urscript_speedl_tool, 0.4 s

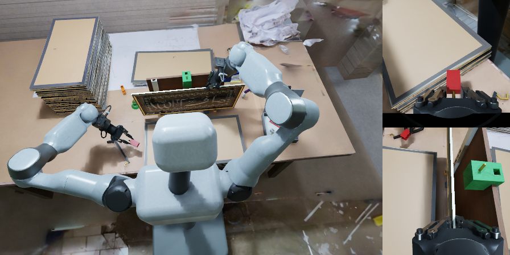R 61 899 704, -43 89 14, -10 -20 98, 10. L -349 1119 514, 60 78 -16, -44 16 -88, 28. Camera 1215, -1 88 47, 100 1 0

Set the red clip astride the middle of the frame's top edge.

speedl(in_tool([0.000, 0.000, 0.000, 0.00, 0.00, 0.00]), a=5) # right
rq_move(255) # right
speedl(in_tool([0.106, -0.095, -0.058, -0.06, -0.25, 0.66]), a=5) # left
rq_move(255) # left
